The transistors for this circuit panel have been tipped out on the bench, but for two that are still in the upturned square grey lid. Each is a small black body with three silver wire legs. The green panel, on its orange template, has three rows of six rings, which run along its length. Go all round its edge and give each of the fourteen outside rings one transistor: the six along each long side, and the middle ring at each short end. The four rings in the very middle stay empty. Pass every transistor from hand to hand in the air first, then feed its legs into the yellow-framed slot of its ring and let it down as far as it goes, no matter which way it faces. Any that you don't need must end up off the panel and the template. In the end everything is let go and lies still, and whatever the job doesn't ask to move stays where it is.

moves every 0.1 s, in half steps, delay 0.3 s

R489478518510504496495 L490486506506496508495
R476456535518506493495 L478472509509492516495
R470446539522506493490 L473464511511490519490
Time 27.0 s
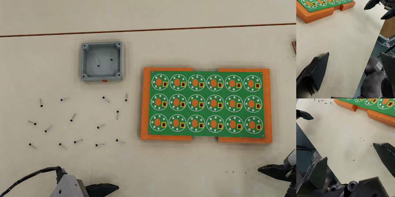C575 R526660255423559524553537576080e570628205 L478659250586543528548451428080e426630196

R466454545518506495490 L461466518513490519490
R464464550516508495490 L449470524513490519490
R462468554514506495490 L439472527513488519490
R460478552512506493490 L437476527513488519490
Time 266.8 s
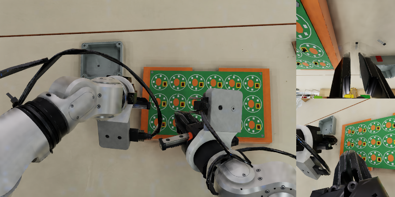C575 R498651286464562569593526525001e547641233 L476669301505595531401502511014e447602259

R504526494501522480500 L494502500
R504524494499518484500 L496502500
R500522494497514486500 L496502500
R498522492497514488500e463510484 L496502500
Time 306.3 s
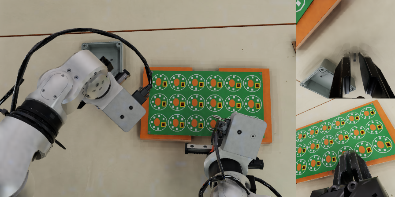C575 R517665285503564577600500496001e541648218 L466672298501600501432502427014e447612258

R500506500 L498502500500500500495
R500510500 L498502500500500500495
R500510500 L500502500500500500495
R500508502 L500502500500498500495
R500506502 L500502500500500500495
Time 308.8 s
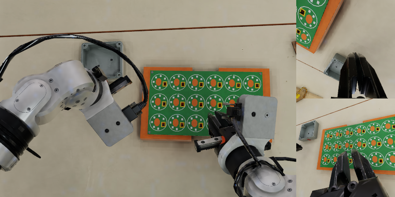C575 R511652286465563570594521528008e548643228 L469661296511598515413517453002e437605253

R472470503477466527500 L536458492528540495500
R474472503475468525500e522446547 L534460492528538495500
R474472505473468521500e518440551 L537460490530538497500
R470474505471468519500 L535462490530536497500
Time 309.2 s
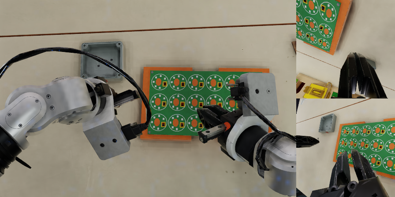C575 R506647287442562553581540542008e553635236 L474656294520595524406526477002e433602251

R464476504469464517500 L534464492532536499500
R472482505469466511500 L532466491532536499500
R472488505472464507500e480422553 L532470491534534502500
R474492503474468505500e480416545 L528472493532532501500
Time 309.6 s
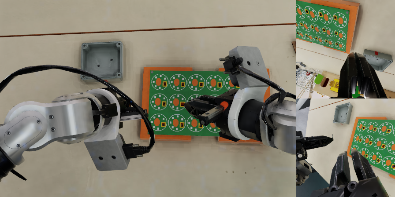C575 R501642288428562532568553550008e554627244 L479652291527591533404529499002e431601249

R486498507484480501500 L520478497524522501500
R488502505488484501500 L516482499524520501500
R488498505492484504500 L516484497524520501500
R488494507496486504500 L516482499524518501500
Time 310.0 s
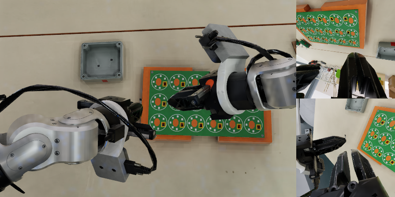C575 R496640288422562505554564554008e550615253 L484648289534585541406526523002e430600248

R492494508498492506500 L516482501526518501500
R494490508500494510500 L514484501528520503500
R494486510502496510500 L512486501526518503500
R494484510504498508500 L510486500524516503500e494512494
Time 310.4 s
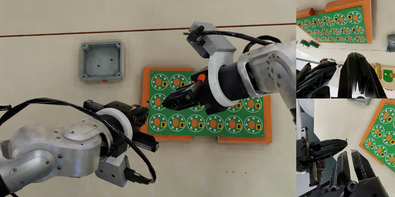C575 R494642287421561493548569555008e546609257 L488647288539579547410521539002e429601247

R496482510504500506500 L508488500524516503500
R496480510504502504500 L506486504522514503500
R496482510 L506484504520512503500
R494480510504502504500 L502490504512506503500
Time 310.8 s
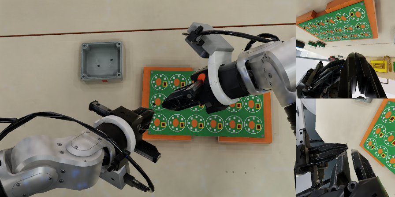C575 R494643287420559490545571555008e545609257 L489646287542574552414515549002e428602246

R494478508504500506500 L500492504508502500500
R494478508504500506500 L498492504
R496478508506502504500 L500492504
R496480510506502504500 L500490504
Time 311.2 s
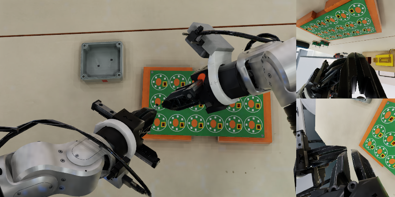C575 R494643287420559490545571555008e545609257 L490646287545571555417509556002e428603246

R494478508504502504500 L500492504
R496480508 L500492504
R496480508 L500492504
R496480508502500506500 L500492504
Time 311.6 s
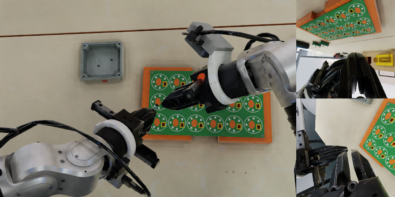C575 R494643287420559491545570556008e545609257 L490646287545571555418509556002e428603246

R494478508504500506500 L500492504
R496480508504502504500 L500492504
R496480508504502504500 L500494504
R494478508504502506500
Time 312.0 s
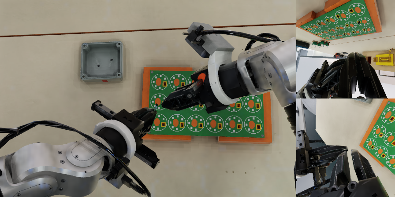C575 R494643287420559490545571555008e545609257 L490645287545570555418509556002e428603246

R496480508
R496480506
R496480506
R496480506
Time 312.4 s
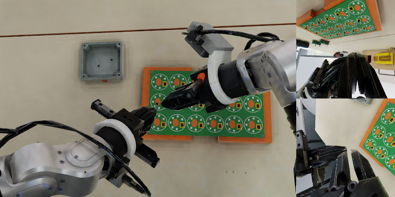C575 R494643288420559491545570556008e545609257 L490645287545570556417509556002e428603246

R496482506
R496480508
R490476510
R481470511500500504500
